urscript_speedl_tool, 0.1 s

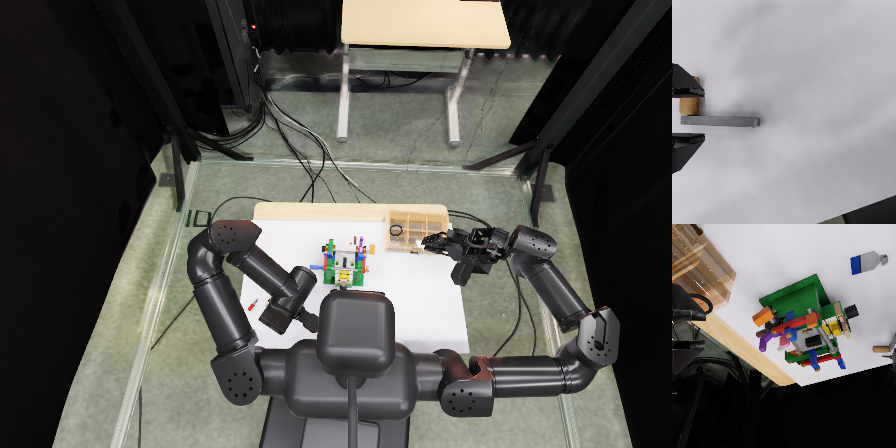R 294 1060 481, -70 64 33, -53 -77 35, 13. L -185 1271 334, -23 96 17, -52 2 -85, 28. Camera 1337, 1 89 46, 100 -1 0

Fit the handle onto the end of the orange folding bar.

speedl(in_tool([0.000, 0.000, 0.000, 0.00, 0.00, 0.00]), a=5) # right
rq_move(224) # right
speedl(in_tool([-0.016, 0.012, -0.006, -0.07, -0.03, 0.04]), a=5) # left
rq_move(186) # left
